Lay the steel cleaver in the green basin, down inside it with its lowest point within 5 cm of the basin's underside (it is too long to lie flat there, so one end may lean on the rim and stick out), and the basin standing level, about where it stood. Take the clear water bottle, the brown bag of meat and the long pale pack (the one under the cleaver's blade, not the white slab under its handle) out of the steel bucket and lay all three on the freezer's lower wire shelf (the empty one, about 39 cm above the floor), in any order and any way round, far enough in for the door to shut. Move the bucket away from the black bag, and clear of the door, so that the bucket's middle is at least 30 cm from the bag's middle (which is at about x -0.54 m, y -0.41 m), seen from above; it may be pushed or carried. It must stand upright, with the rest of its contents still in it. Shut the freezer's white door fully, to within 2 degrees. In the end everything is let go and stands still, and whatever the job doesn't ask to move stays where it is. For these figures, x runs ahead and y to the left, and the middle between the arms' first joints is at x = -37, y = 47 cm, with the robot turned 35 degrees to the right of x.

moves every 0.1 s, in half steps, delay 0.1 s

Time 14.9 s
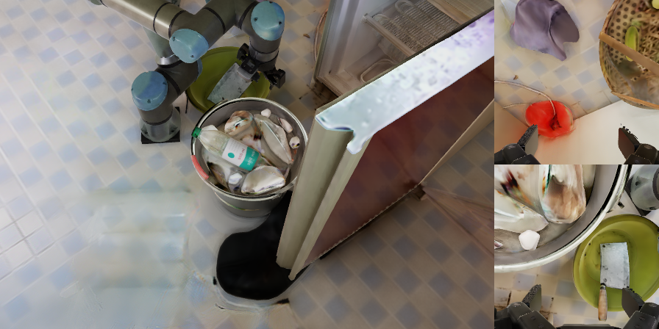C564 R512753444496597523420483558088 L507728629550587502491503600087

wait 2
R498500494500498498500
R495504480502496496500
R487508457502494494500
R481514436505492492500
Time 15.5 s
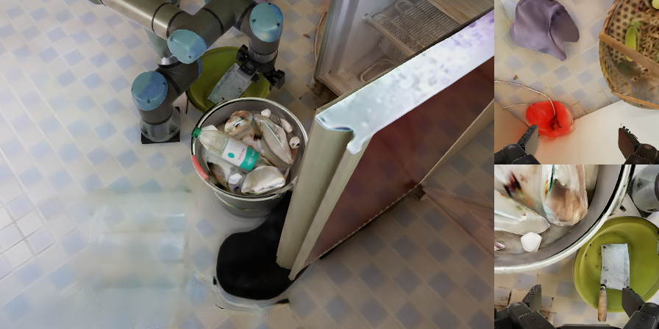C564 R511753442497597524419484556088 L507728629550587502491503600087

R472518422505492488500
R466520413507490486500
R458520413505490484500
R456518415503488484500
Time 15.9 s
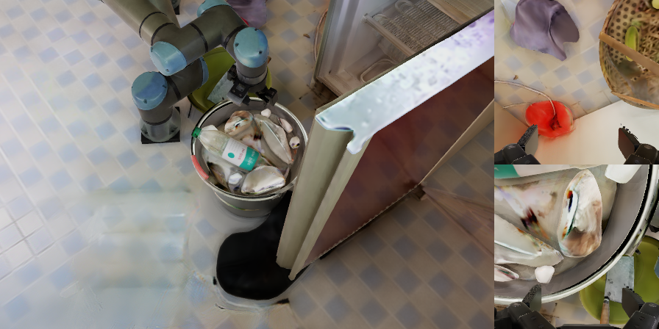C564 R506756428503596527415488551088 L507728629550587502491503600087

R453518424503490484500
R459516435501492486500
R465514451501494488500
R478510470501496492500
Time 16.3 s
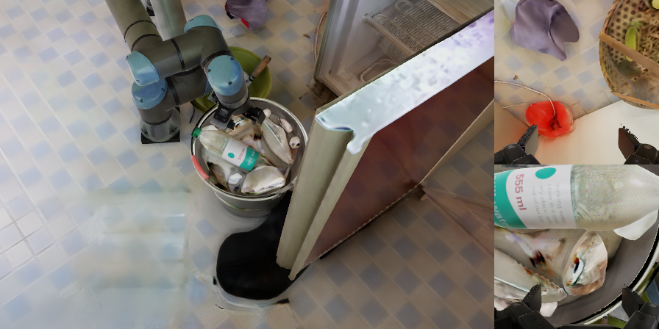C564 R498759415510595529411496546088 L507728629550587502491503600087

R491506487
R498502498
hold
hold
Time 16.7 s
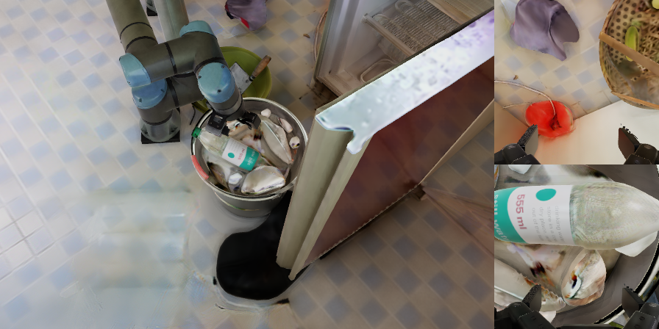C564 R496760412512595529410498544088 L507728629550587502491503600087

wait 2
R500512506
R497524510
R497530514
R499530512
R501530512
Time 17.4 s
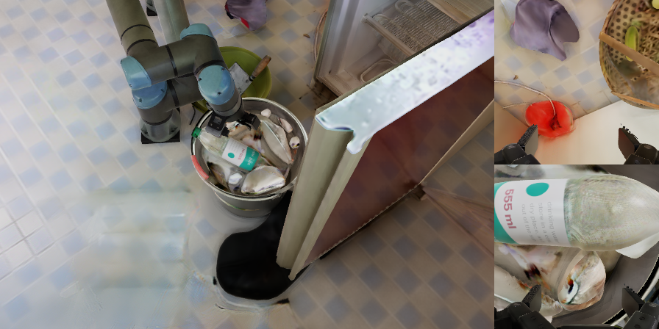C564 R496764414512595529410498544088 L507728629550587502491503600087

R501532510
R503530510
R503530508
R505530508
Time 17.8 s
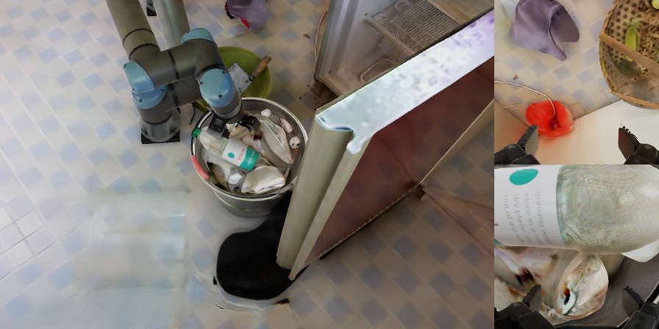C564 R496769415512595529410498544088 L507728629550587502491503600087

R502520506500500500460
R502508504500500500460
R500500500500500500460
R500500500500500500460
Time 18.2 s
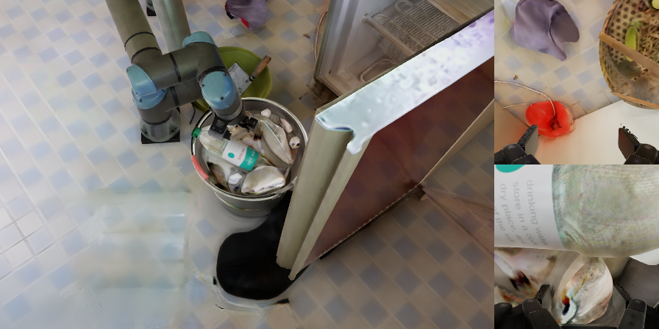C564 R497772416512595529410498544067 L507728629550587502491503600087

R500502500500500500460
R500500500500500500460
R500500500500500500460
hold
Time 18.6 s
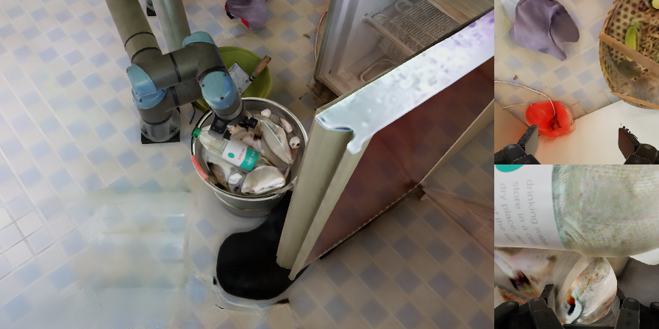C564 R497772416512595529410498544063 L507728629550587502491503600087

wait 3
R500476500
R500452500
R500416500
R502400500
R520392507
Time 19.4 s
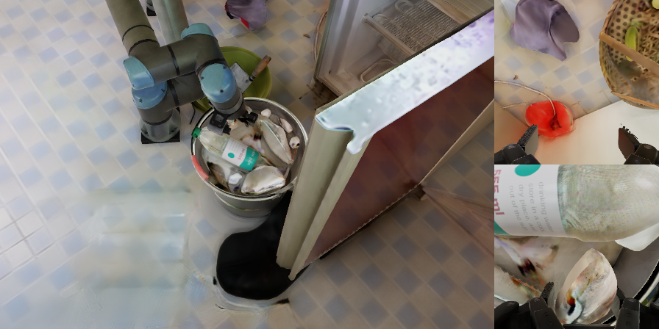C564 R497760416512595529410498544063 L507728629550587502491503600087

R539400513
R566418525
R580430530
R590440535
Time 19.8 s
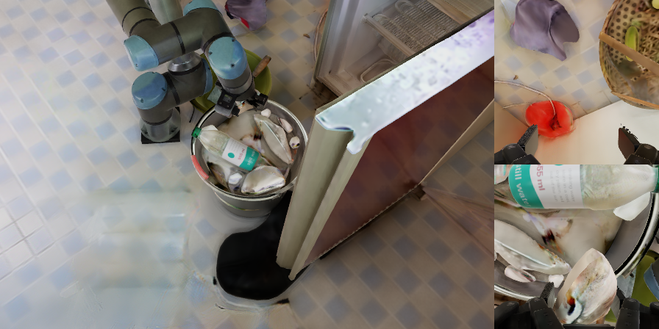C564 R506745420512595529410498544063 L507728629550587502491503600087

R588438532
R557460520
R525482510
hold
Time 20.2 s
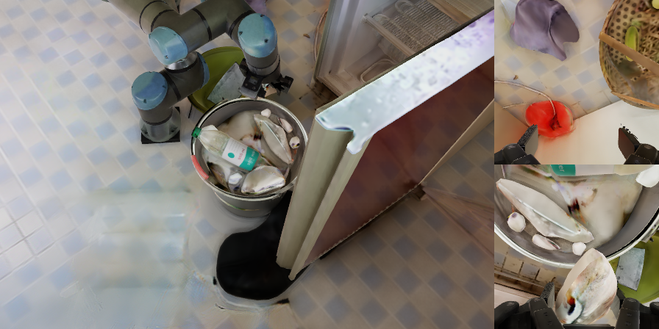C564 R518737424512595529410498544063 L507728629550587502491503600087

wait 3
R506498498498502500490
R523496492498506498490
R547492483496510496490
R576486473497516492490
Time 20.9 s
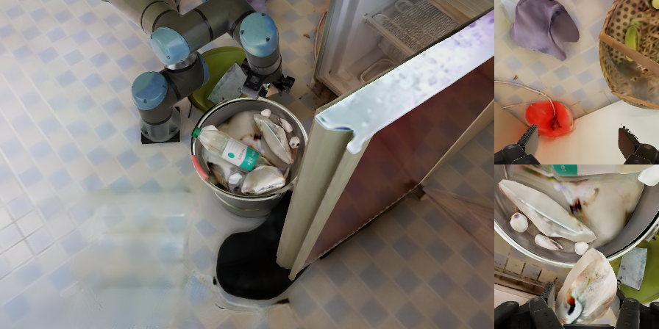C564 R521737423514595528412499547063 L507728629550587502491503600087

R602482469497522488490
R627478467499526484490
R646476470499528480490
R662472476502530478490
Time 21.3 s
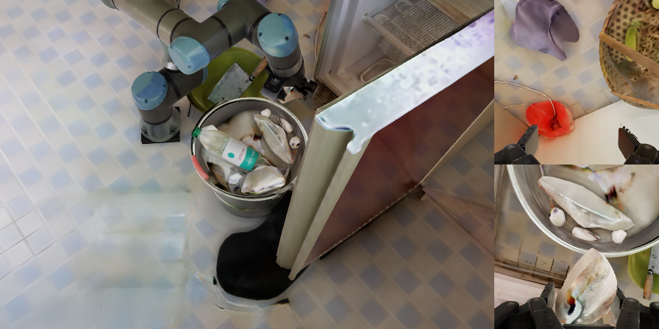C564 R542733417527593524420508560063 L507728629550587502491503600087

R674470484506532476490
R685468497512532475490
R690466512516530473490
R689466526518528473490
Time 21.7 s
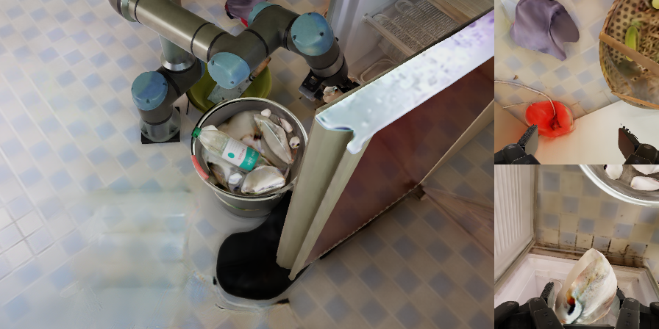C564 R570728416543588521433515573063 L507728629550587502491503600087

R682466537522524474490
R675470551524522476490
R662472562528518476490
R647476571528516478490
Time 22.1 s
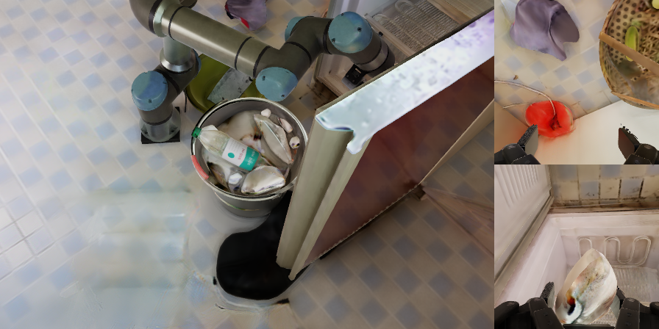C564 R606722424561575525450512585063 L507728629550587502491503600087

R629480573530512480490
R611484572527508484490
R591486569525506488490
R572490559519504489490
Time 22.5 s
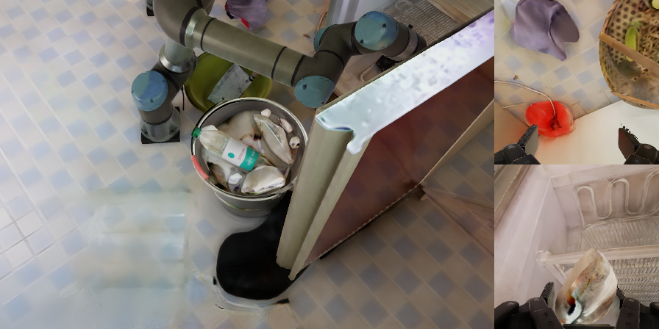C564 R627719437571562533456502590063 L507728629550587502491503600087

R553492546515502491490
R532496528508500495490
R513496513
R504498504
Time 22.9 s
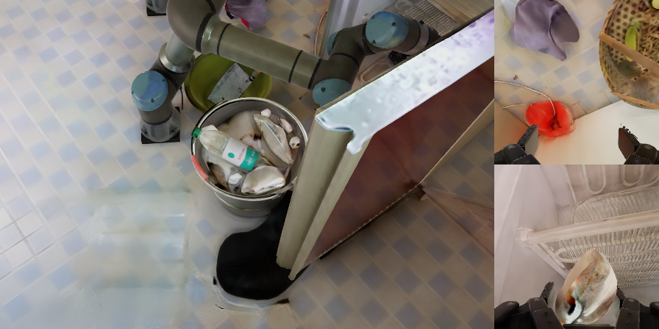C564 R634718443573557537457498590063 L507728629550587502491503600087

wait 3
R510506503
R518514507
R517514509
R517516509
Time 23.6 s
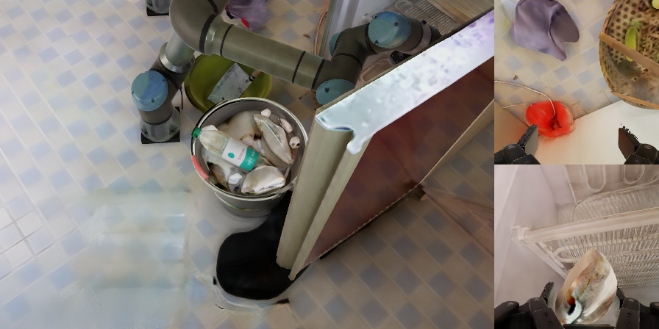C564 R636719444573557537457498590063 L507728629550587502491503600087

R519518509
R518516507
R517514509498500504490
R519514509497500508490
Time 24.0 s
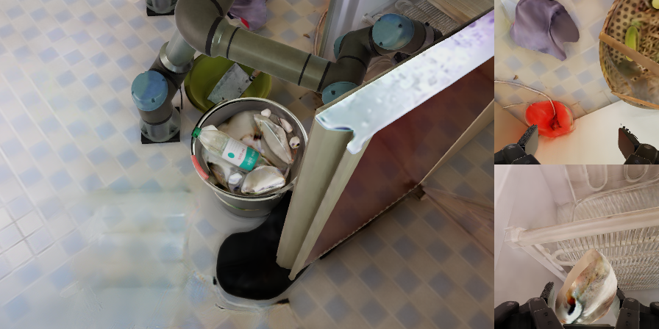C564 R639722446573558537457498590063 L507728629550587502491503600087

R519516509497500508490
R518518507497500508490
R519522509495500510490
R517522509495500510490
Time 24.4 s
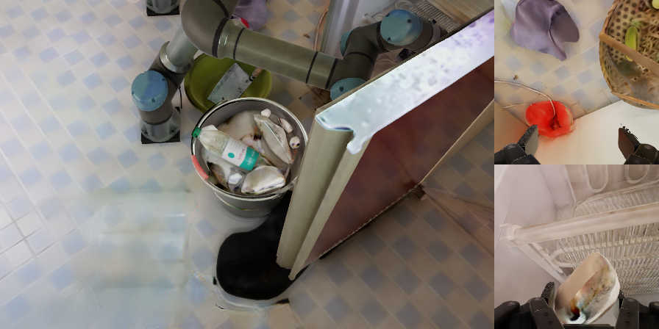C564 R642724447571561535457498590062 L507728629550587502491503600087

R510514505498500506522
R502506500500500502523
R500504500500500502523
R500504500500500500516
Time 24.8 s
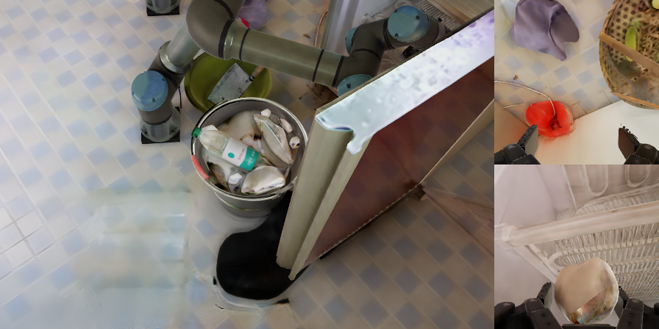C564 R644726448569564534457498590074 L507728629550587502491503600087

hold
hold
hold
hold
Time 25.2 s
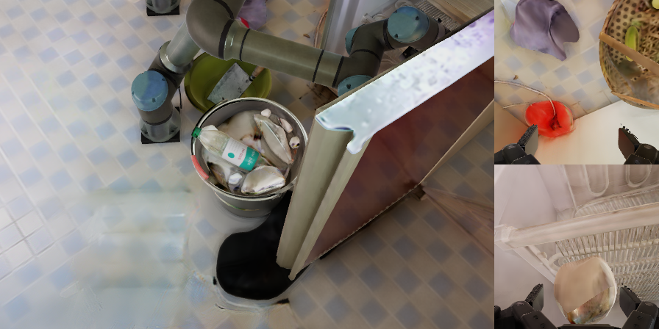C564 R644726448569564534457498590084 L507728629550587502491503600087

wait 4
R471472486
R442446472
R419424458500500502480
R419426458500500502480
R448454472500500500481
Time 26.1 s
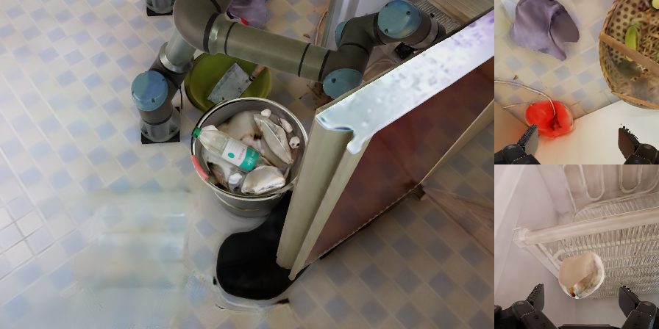C564 R634717443569564534457498590076 L507728629550587502491503600087

R477480488
hold
hold
hold
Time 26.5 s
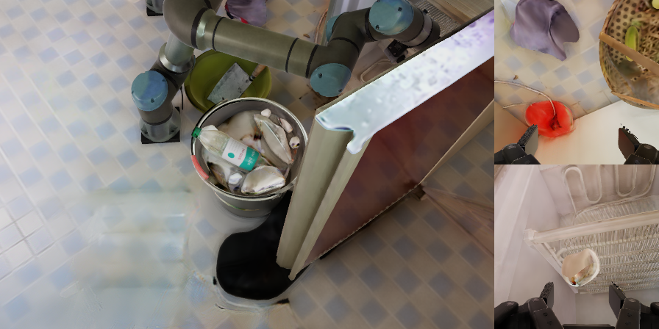C564 R629712441569564534457498590064 L507728629550587502491503600087

R496504498500504502500
R481514489501512508500
R456526475501524514500
R429538461503538518500
R404550447502550522500
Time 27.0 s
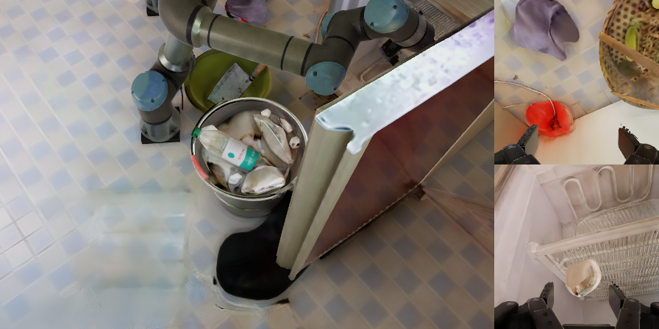C564 R625715438568568528466495594064 L507728629550587502491503600087

R378562439502560524500
R352572435502568524500
R330580432500576522500
R313584430501582518500
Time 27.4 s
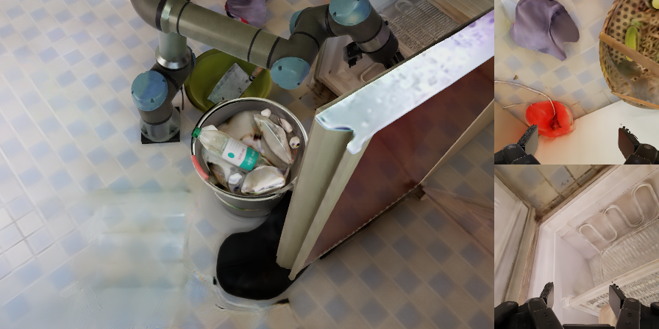C564 R602727427563577504504491600064 L507728629550587502491503600087

R300586432499584516500
R292588437495584510500
R291588445493582508500
R297584453490576503500
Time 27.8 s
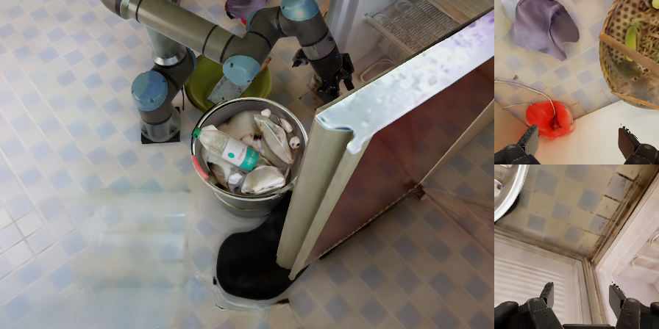C564 R566743415550582473554495584064 L507728629550587502491503600087

R310576462490570499500
R332568470488560497500
R359556478490550495500
R393542484490538497500
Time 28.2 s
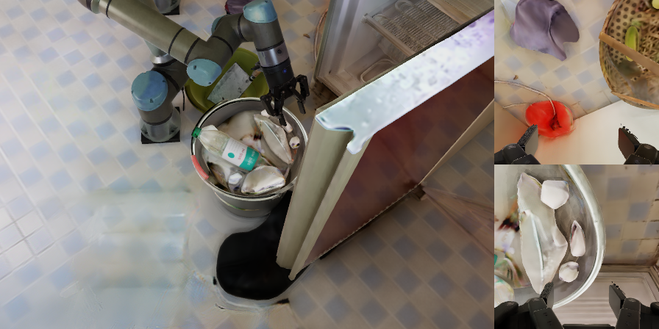C564 R530758408531579448586500551064 L507728629550587502491503600087

R432526491494524498500
R470512498496510500500
R494504500
hold
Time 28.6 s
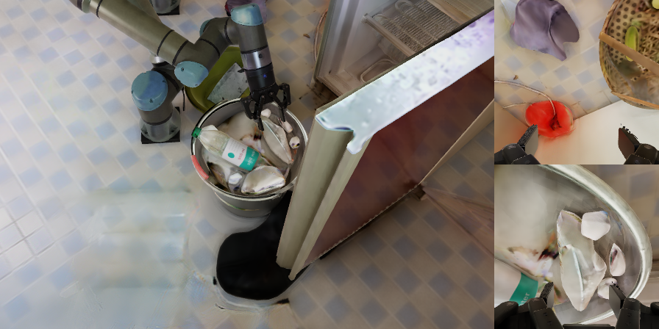C564 R522761407526577443591500542064 L507728629550587502491503600087

hold
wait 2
R502510494
R507518486
R507520484
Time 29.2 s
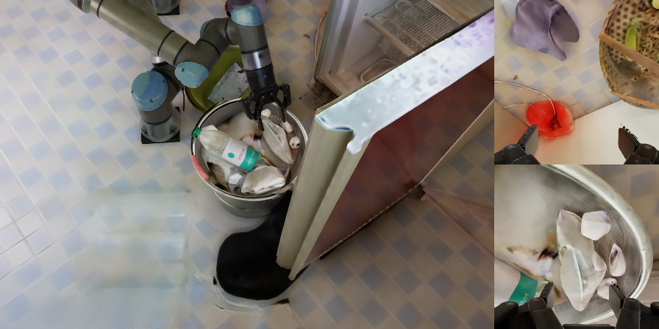C564 R522762406526577442591500542064 L507728629550587502491503600087

R507518482
R507520482502502500500
R507518484
R507520486
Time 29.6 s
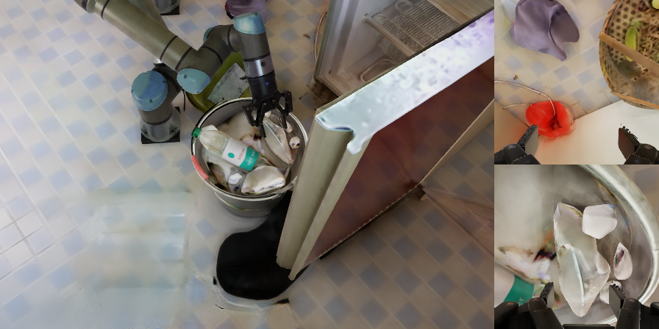C564 R524765403526578443591500541064 L507728629550587502491503600087

R507520484
R507520484
R507520484
R507522484
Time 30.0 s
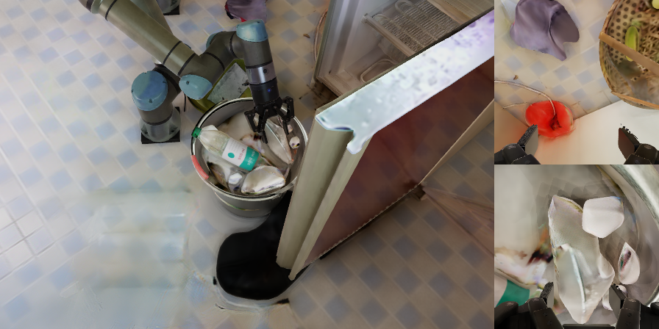C564 R525769400526578443591500541064 L507728629550587502491503600087

R505522486
R503512492500500500460
R500502498500500500460
R500500500500500500460
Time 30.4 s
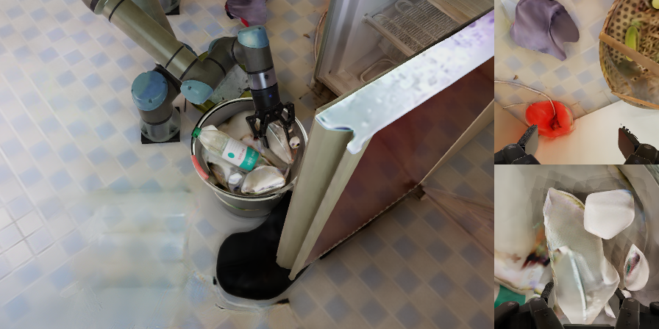C564 R526771398526578443591500541048 L507728629550587502491503600087

R500500500500500500460
R500500500500500500460
R500500500500500500460
hold
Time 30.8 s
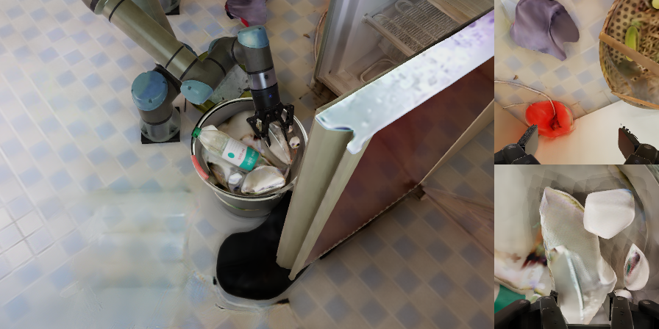C564 R526771398526578443591500541048 L507728629550587502491503600087

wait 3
R500468500
R500438500
R504410498
R506412498
R506442498
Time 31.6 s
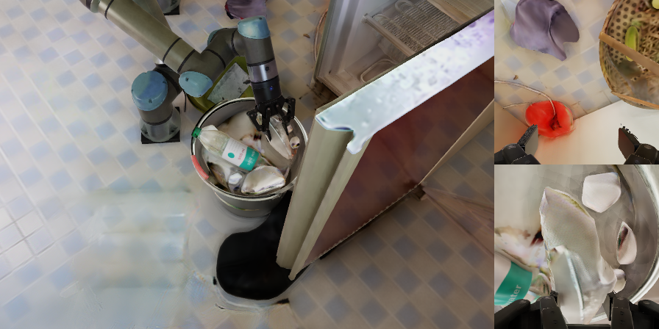C564 R526759398526578443591500541048 L507728629550587502491503600087

R502472500
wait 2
R510496503500496498490
R535492513502486496490
R574486525504472494490
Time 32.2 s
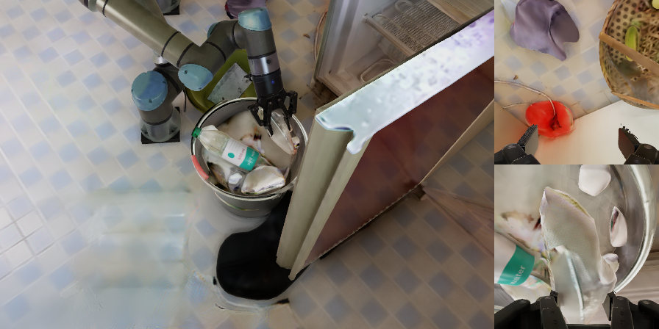C564 R527756399527578443591499542048 L507728629550587502491503600087

R613476542509458493490
R646468559509446491490
R671460578509436487490
R687452600507426484490
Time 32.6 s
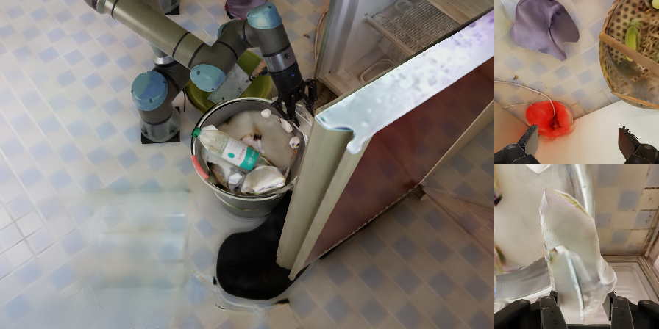C564 R548752407544579457576493565048 L507728629550587502491503600087

R696444618505418480490
R697436636502412476490
R690432652500410472490
R673428665496410468490
